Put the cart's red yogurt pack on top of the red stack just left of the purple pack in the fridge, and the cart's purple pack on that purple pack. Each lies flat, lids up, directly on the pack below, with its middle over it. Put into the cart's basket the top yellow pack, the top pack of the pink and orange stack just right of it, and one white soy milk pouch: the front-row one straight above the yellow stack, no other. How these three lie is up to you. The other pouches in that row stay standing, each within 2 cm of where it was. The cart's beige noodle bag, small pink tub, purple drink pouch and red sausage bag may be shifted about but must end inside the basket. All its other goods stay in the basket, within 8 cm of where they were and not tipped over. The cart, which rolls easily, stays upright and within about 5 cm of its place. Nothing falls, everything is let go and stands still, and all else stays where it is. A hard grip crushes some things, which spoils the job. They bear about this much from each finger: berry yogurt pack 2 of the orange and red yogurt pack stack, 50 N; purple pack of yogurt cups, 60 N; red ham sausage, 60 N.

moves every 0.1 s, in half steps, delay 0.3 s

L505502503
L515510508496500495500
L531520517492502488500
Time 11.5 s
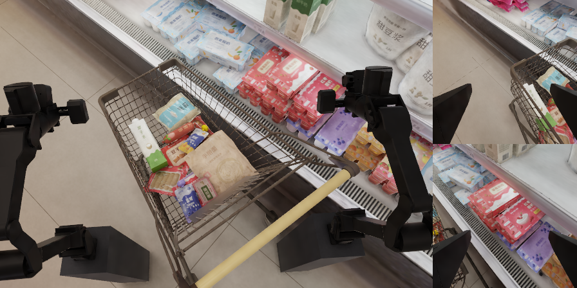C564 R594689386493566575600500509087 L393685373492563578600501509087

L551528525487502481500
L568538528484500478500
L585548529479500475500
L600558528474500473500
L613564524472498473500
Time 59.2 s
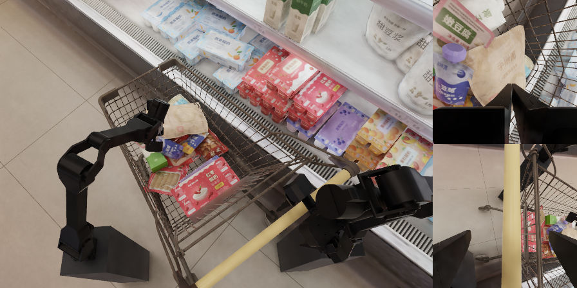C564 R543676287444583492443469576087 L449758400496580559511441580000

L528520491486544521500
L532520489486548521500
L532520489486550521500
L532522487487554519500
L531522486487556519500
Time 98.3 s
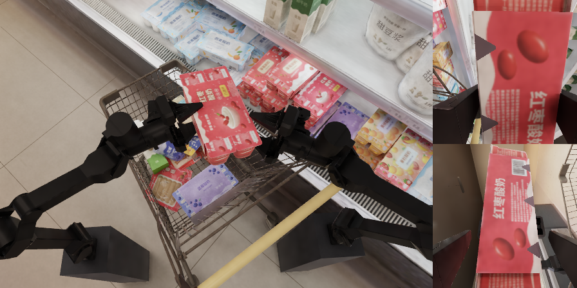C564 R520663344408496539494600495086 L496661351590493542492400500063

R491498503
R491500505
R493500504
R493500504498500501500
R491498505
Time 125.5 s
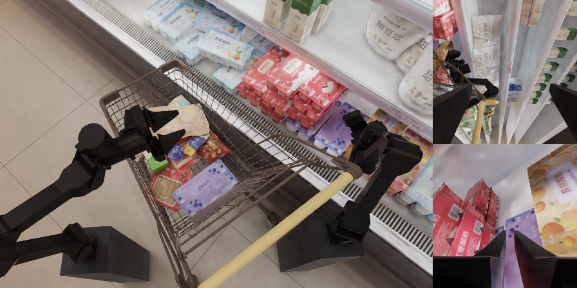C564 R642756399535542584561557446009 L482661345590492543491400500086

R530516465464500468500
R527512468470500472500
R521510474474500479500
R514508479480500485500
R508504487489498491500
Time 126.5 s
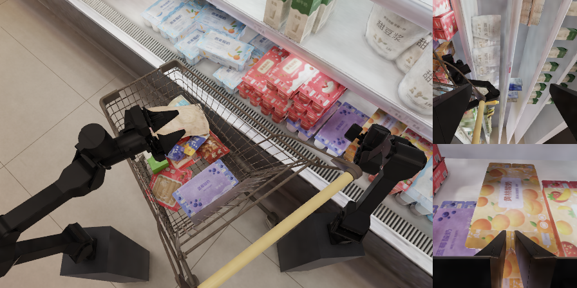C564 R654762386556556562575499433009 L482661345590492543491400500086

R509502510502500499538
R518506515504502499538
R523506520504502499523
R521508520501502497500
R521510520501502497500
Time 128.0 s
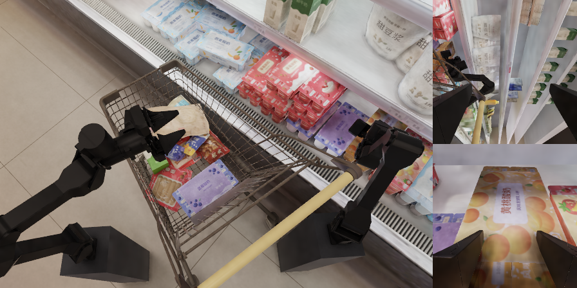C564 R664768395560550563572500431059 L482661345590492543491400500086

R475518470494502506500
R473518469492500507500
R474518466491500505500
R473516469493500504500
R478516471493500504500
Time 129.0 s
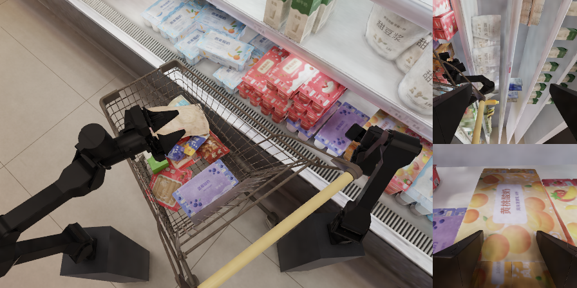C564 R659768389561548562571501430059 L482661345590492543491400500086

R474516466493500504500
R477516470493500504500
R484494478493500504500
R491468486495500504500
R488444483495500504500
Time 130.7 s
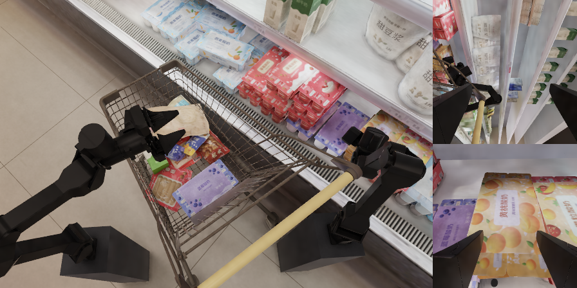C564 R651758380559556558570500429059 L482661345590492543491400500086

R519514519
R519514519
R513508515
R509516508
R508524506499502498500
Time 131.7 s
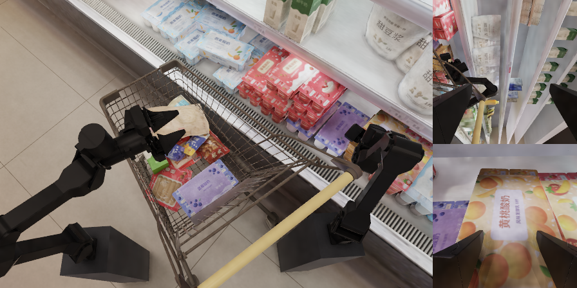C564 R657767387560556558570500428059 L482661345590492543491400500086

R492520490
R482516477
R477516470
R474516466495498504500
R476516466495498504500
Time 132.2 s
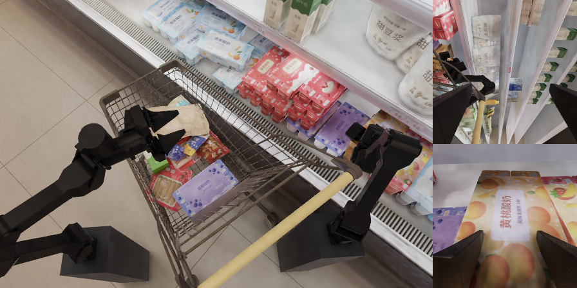C564 R659768390562551560569501428059 L482661345590492543491400500086

R481516475495498504500
R481516475494500502500
R477516470492500503500
R474516466493498504500
R475516468495498504500
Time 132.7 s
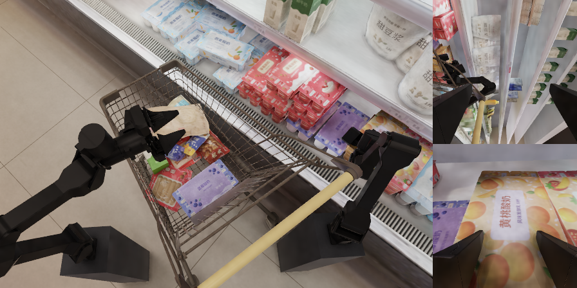C564 R655768385561551561570501429059 L482661345590492543491400500086

R477516468
R480514473
R484494476494500502514
R484472478494500502514
R484462478494500502519
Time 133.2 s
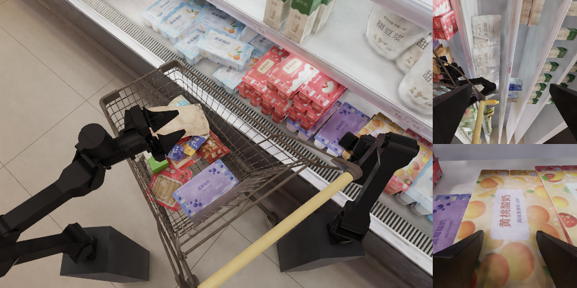C564 R651768380561551561570501429059 L482661345590492543491400500086

R487452485498500501511
R494468494500500500506
R499492496
hold
hold
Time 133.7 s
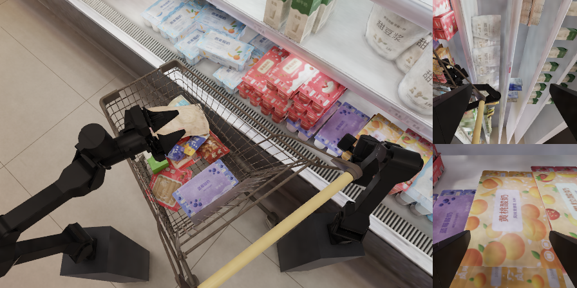C564 R646762374559556559571499430087 L482661345590492543491400500086

R494494513503496501500
R478472547508484506500
R451442588516466510500
R425408611521452514500
R404382612524446515500
R393366596523444513500
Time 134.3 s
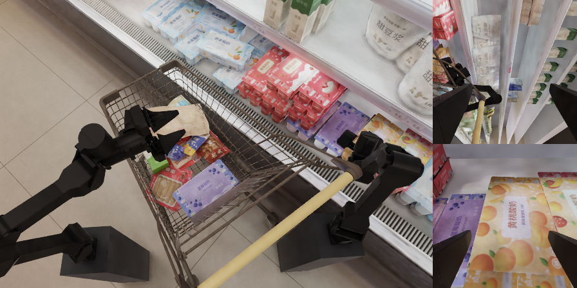C564 R643758380553555565576504435086 L482661345590492543491400500086

R393366571523446511500
R409386543518456509500
R442426521510472505500
R477470506503488501500
R496494501
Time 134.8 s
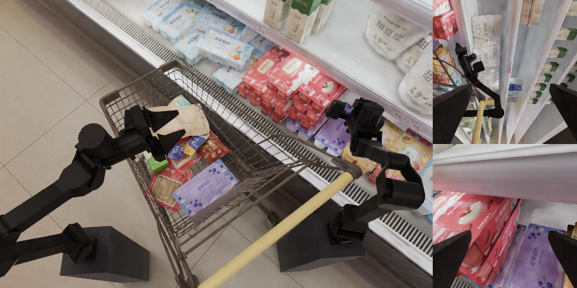C564 R620729404512543589594524476086 L482661345590492543491400500086

hold
hold
hold
hold
hold
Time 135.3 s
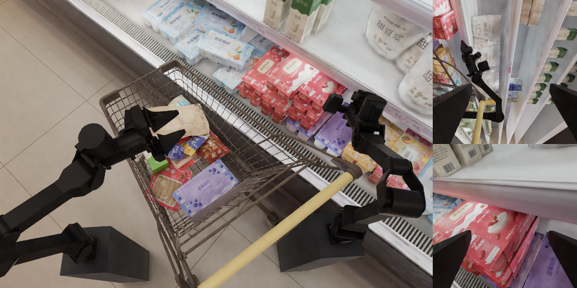C564 R615722406503541591595526485086 L482661345590492543491400500086

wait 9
R487486504504498499500
R450442514509486497500
R399380521520472496500
R353322508528460495500
R316278472534452495500
R301246420539446496500
R382342436525466498500
R397340399526466502500
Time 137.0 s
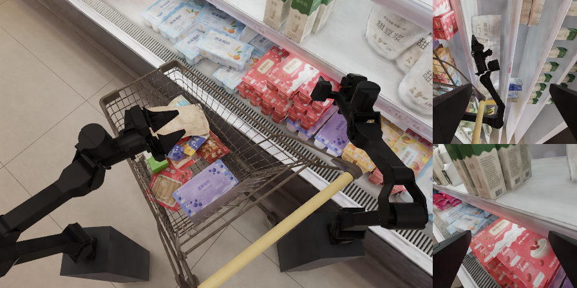C564 R592695408484527595597523509086 L482661345590492543491400500086

R387300337534454506500
R419344369527464504500
R456364354525468506500
R473354315527462510500
R493344287532458513500
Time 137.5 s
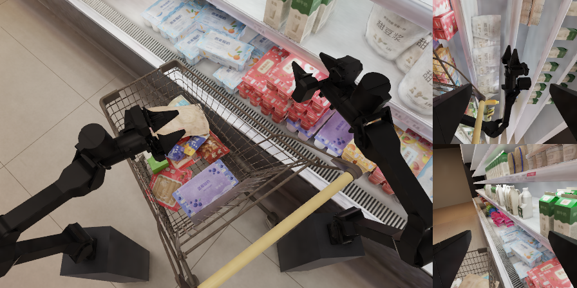C564 R558645381449500586585516551086 L482661345590492543491400500086

R522386331525468513500
R520444401513480506500
R513480462505492503500
R502496493
hold
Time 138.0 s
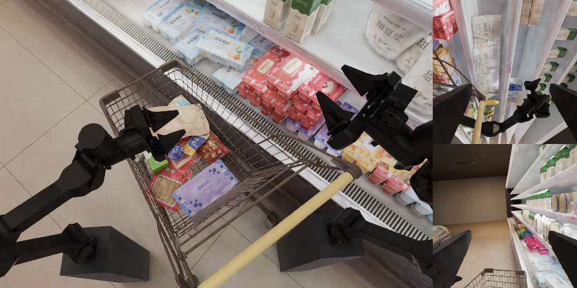C564 R556614341428478566566508575086 L482661345590492543491400500086

hold
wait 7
R496504499497500499500
R484518495496496493500
R467536490492488484500
R452554482489482474500
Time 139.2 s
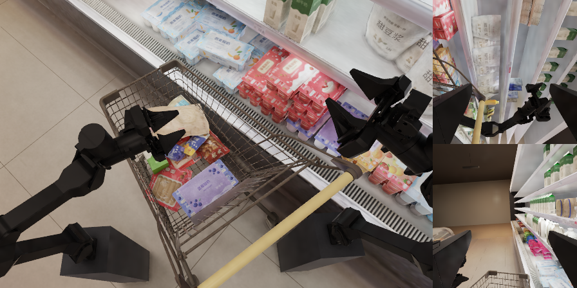C564 R557612337426477563564507577086 L482661345590492543491400500086

R439570469489476466500
R432584455490472457500
R434596440492466450500
R441604423497462446500
R451608409502458442500
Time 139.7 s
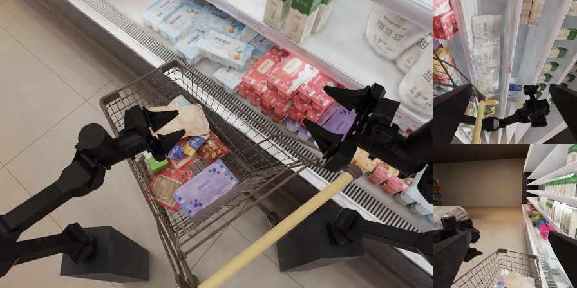C564 R547624332415497553553502585086 L482661345590492543491400500086

R466610397510454440500
R486604395514450441500
R505598395521448443500
R522590402524450446500
R533580413528452451500
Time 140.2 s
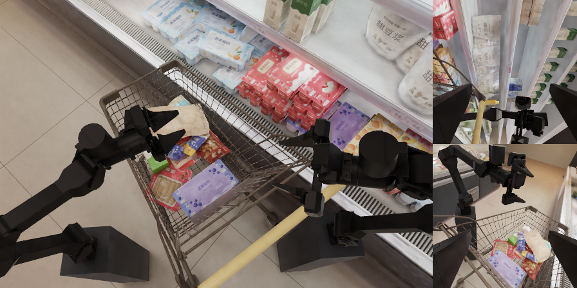C564 R534651312412542521515482597086 L482661345590492543491400500086

R539566428528454457500
R541552444526458464500
R537540458524464471500
R530528471518472479500
R518516484511484488500
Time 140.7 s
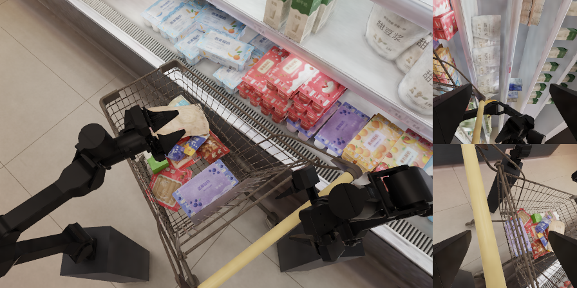C564 R540671290433575501463466587086 L482661345590492543491400500086

R507506496505494496500
hold
hold
hold
hold
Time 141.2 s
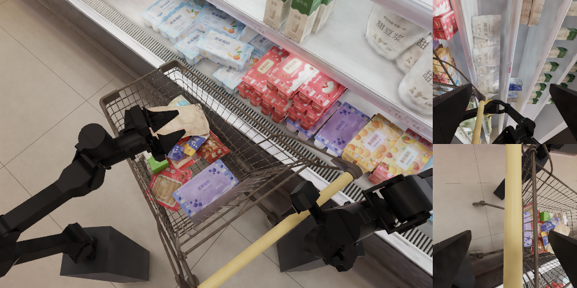C564 R545676285443582499445463575086 L482661345590492543491400500086

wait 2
L501504504501500502500
L507510508502500506500
L516522518504500513500
L525534525505500522500
L532546534507500527500
L536558539508500531500
L540568544510502537500
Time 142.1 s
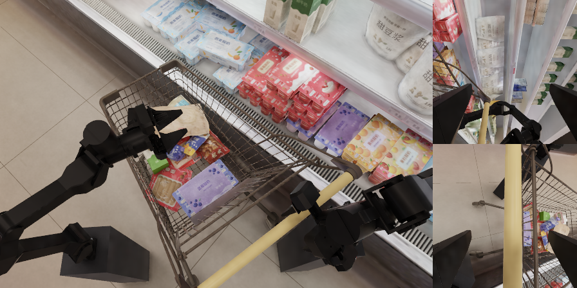C564 R545676285443582499445463575086 L484664348590497543498400499086

L543580547509506541500
L543592547511510545500
L542604545511512547500
L540616544512516549500
L535624541510520549500
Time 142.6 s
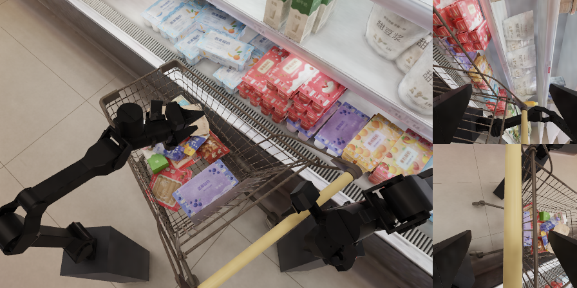C564 R545676285443582499445463575086 L494682358589523540528404492086

L531630536510526549500
L526636527508530550500
L518640522506534549500
L511642513504536545500
L504640507501538542500
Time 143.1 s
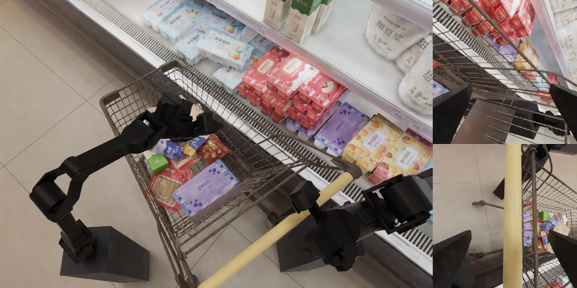C564 R545676285443582499445463575086 L502713368578556528562426476086

L500636500500540538500
L493632492497542535500
L487624487495542531500
L484616482494540527500
L481604481492536521500
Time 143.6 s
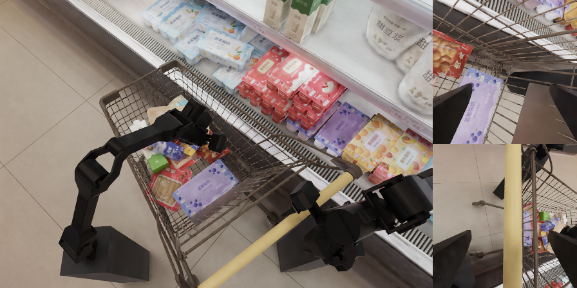C564 R545676285443582499445463575086 L503748369558581506573451452086

L480594477491534518500
L480580479492530515500
L483566480494526513500
L484552482492522509500
L487538487496516506500
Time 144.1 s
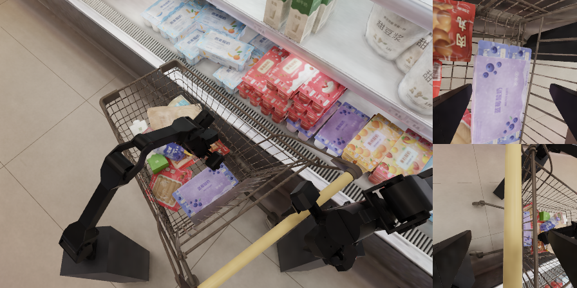C564 R545676285443582499445463575086 L498775364539591484563461433086

L493522492497510503500
L497508497
hold
hold
hold
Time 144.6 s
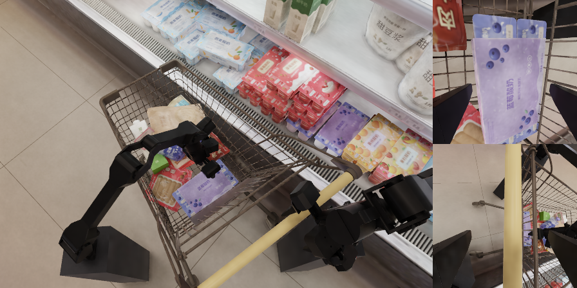C564 R545676285443582499445463575086 L494785361531592474555461426086

hold
R493508498500500500492 L502504499500500500492
R484518497500500500492 L500510500500500500492
R480522498500500500485 L500514500
R480522498500500500486 L500514500
R480522498498500501493 L500514500
R480524498500500500506 L500512500
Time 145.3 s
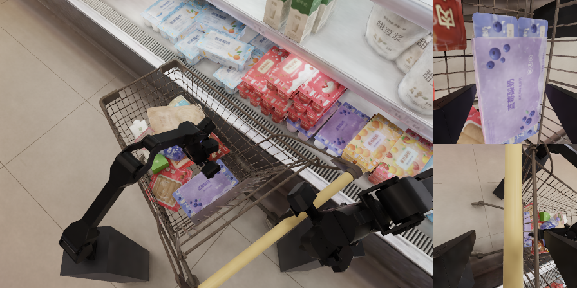C564 R543678285443582500445462575073 L495786361531592474555461426078

R479522499 L500514500
R480522498 L500512500
R489514499499500498492 L500508500
R497504499497500499492
R499500498498500501490
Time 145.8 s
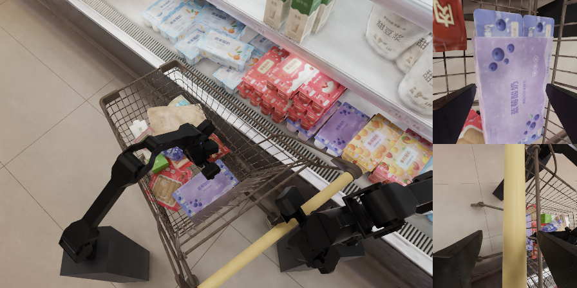C564 R539683284443582500445462575061 L494789361531592474555461426078

hold
hold
hold
hold
hold
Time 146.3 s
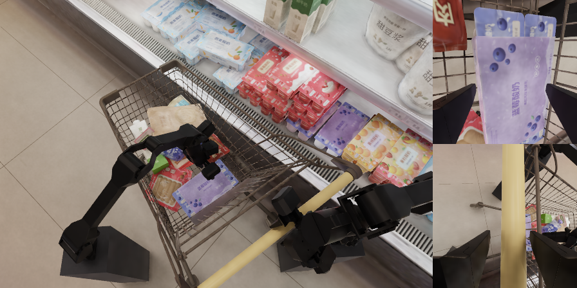C564 R537684284443582500445463575046 L494790361530592474555461426078

hold
hold
R500500500500500500492
R500500500500500500492
hold
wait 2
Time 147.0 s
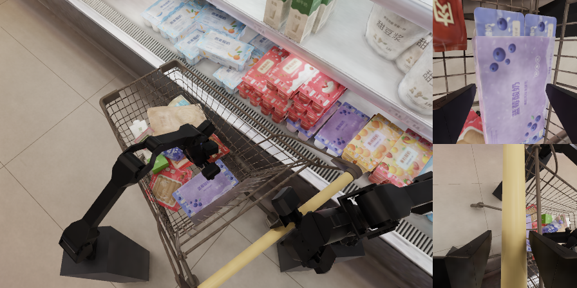C564 R537684285443582500446462575039 L494790361530592474555461426078

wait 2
R500500500500500500492 L502510499
R500500500500500500492 L503524495
L503528497
R503502497 L503526495
L501522497
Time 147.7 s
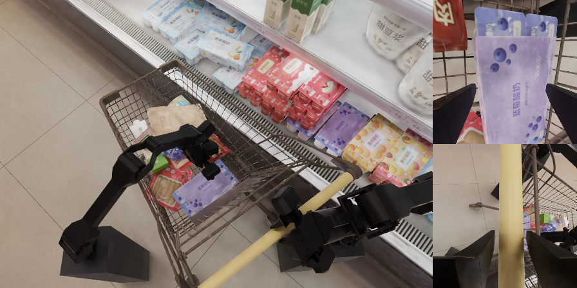C564 R537684285442582501447462575032 L495791361531592474554461426078

L502520499
L502520499
L504516499
L503508497
R501502497499498498493 L503506495
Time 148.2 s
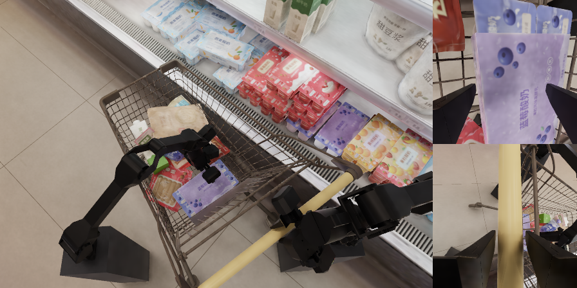C564 R537684285442582501446462575032 L495797360530592474554461426078

R501502497499498498493 L504508492
L506508494
R501502497 L504508494
L504508492
L503504495
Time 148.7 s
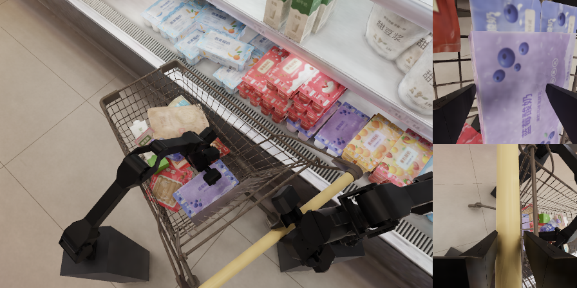C564 R537684285442582501447462575026 L496799359531592474554461426078

R501502497500500500495 L504502492
R501502497500500500495 L506502492
R501502497499498498495 L506500492
R501502497499498498506 L507500489
L504500492
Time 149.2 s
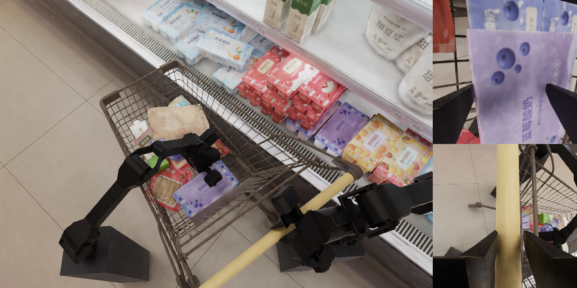C564 R537684285442582501446462575026 L497801358531592475554461426078

R500502500500500500490 L504500492
R499504503 L506500492
R499502503 L508498491
R497502503499500498504 L507500489
R497502505 L504500492
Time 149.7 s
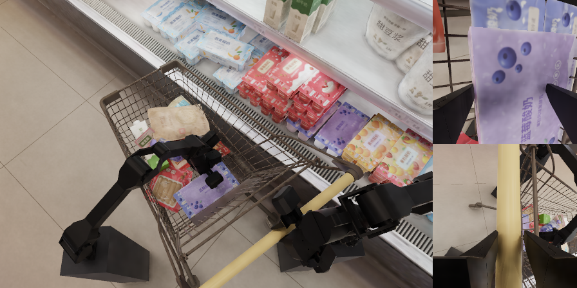C564 R537684285442582500446462575025 L498801356530592475554461426078

R497500503 L503500495
L503500495
R499502503502500499490 L501500496
hold
R499502503502500499504
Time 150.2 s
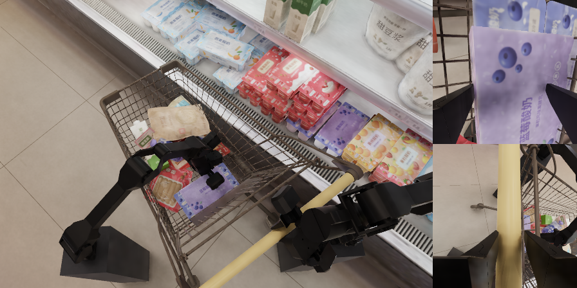C564 R537684285443582498445464575024 L498801356530592475555462426078

hold
hold
hold
L503500497
L506500492
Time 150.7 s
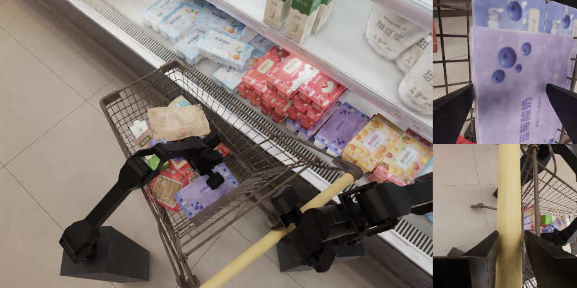C564 R537684285443582498445464575024 L498801355530592475555462425078

L508500491
L506500492
L504498494
L502500493
L504500494
L504500494
L505498496
L504500494
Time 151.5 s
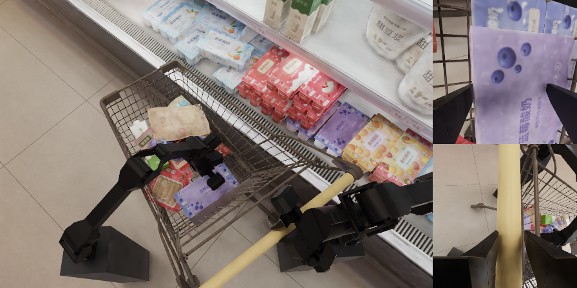C564 R537684285443582498445464575024 L499801355530593476555463425079

L504500494
L503498497
L506492492
L508482487
L509476489
L510476486
L509476489
L507476489
R499502503502502499490 L508474491
L508472491
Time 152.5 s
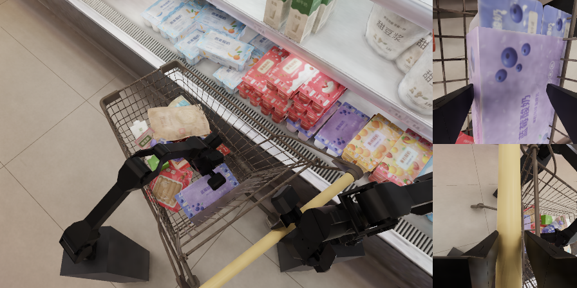C564 R537684285443582498445464575024 L499797354529593477556464425079

R496502501502500499504 L509472489
L509472489
L510472491
R499502504 L511472488
R499502504502502499490 L511472488
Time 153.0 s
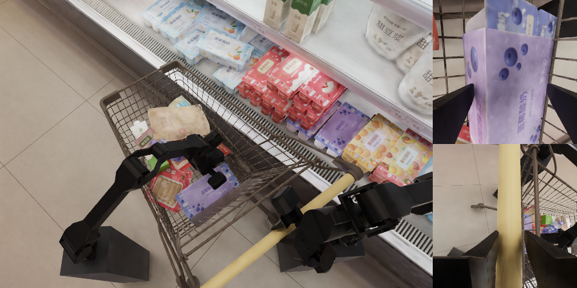C564 R537684284443582498445464575024 L500792354529593477556464425079

L513474487
R499502503502500499504 L514474485
R497502503 L513476483499502496500
R497502503 L513476483
R499502504 L515478482
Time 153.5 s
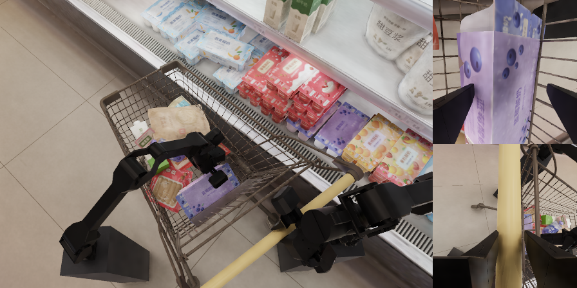C564 R537684284443582498445464575024 L501786353529593477556464425079

R499502504502500499490 L517480480
R499502503 L518482477
R499502503502500499504 L517486475
R497502503 L511492484
R497502503 L508496485
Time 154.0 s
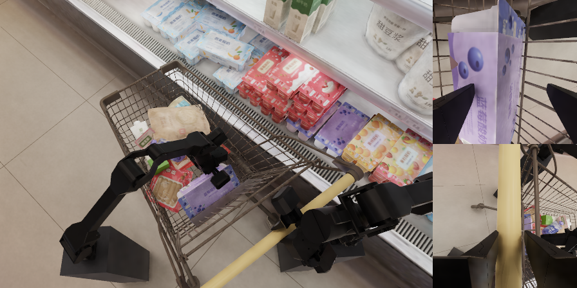C564 R537684284443582498445464575024 L503780350530592477555463425079

R499502503 L509498489497500499500
R499502504502502499490 L507498489
R497502503 L506498492
R497502503502500499504 L506500492
L506500492
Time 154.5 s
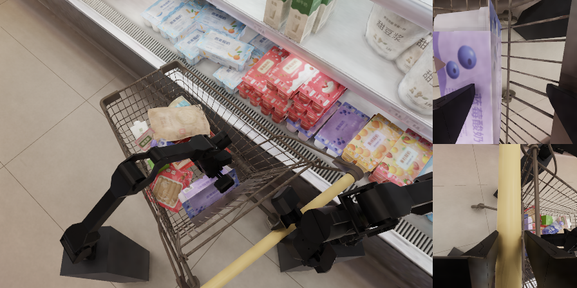C564 R537684284443582498445464575024 L507778345531592475554461426079

R499502504 L503502495
R499502503502502499490 L503502495
L503502495
L503502495
R499500504500500500504
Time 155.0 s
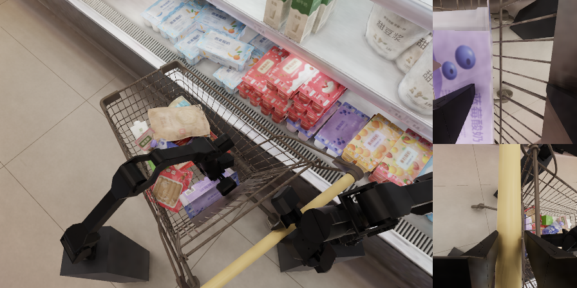C564 R537684284443582497445464575025 L508778343532591474554460426078

L502502499
L504502499
L504502499
L504500499
L504500499
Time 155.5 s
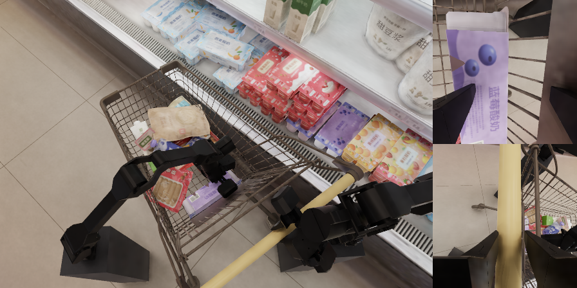C564 R537684284443582497444464575024 L509778341531591473554460426078

hold
hold
L499500504
L499500504
L499500504
